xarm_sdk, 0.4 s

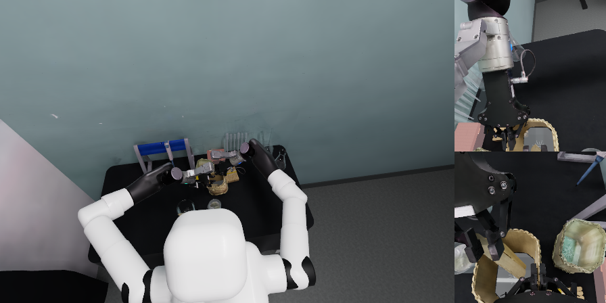R 563 -7 169, 1 69 -73, 99 8 9, 3. L 499 14 212, 30 -68 -67, -95 -14 -28, 17. Camera -111 -24 1213, 62 -4 -79, -8 -100 -1
right.set_servo_cartesian([562.6, -7.2, 168.6, 173.2, -43.1, 99.1])
right.set_gripper_position(41)
left.set_servo_cartesian([498.7, 14.5, 211.9, -157.4, -43.5, -97.7])
left.set_gripper_position(203)

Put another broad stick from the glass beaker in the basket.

right.set_servo_cartesian([562.7, -7.3, 168.7, 173.2, -43.1, 99.0])
right.set_gripper_position(0)
left.set_servo_cartesian([476.9, 37.4, 234.0, -158.5, -40.6, -96.1])
left.set_gripper_position(213)
